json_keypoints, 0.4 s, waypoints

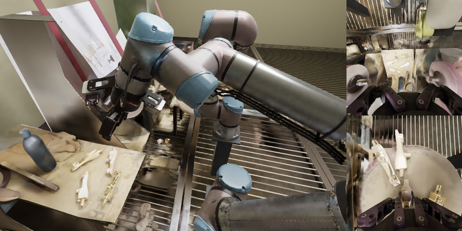R 150 -597 38, 0 0 -100, -1 100 0, 28. L 376 290 416, 47 1 -88, 2 100 2, 88. Camera 112 627 768, 20 -76 -62, -97 -24 -1
{"right": {"points": [150.2, -597.6, 157.7, 150.2, -621.5, 37.6, 149.9, -573.3, 37.7]}, "left": {"points": [320.5, 288.4, 522.1, 377.6, 343.4, 417.2, 375.3, 235.9, 414.8]}}

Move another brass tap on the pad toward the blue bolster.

{"right": {"points": [150.3, -598.3, 157.4, 150.3, -629.7, 37.4, 149.9, -566.5, 37.5]}}
